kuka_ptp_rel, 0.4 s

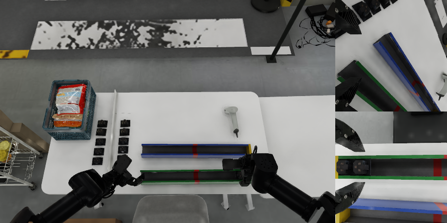R joints -26 -62 57 -107 19 41 63, 348 -345 74, 0 0 -100, 100 -3 0, 72. L joints -23 59 -57 -110 51 32 5, 402 161 81, 45 -42 -79, -68 -73 0, 94. Camera 70 6 1362, 45 0 -90, -4 -100 -1

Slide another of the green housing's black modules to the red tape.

R: GRIP(72.5)
L: PTP_REL {A1 -4.61, A2 -4.23, A3 -4.90, A4 -0.41, A5 -7.38, A6 3.23, A7 -6.61}
L: GRIP(93.7)
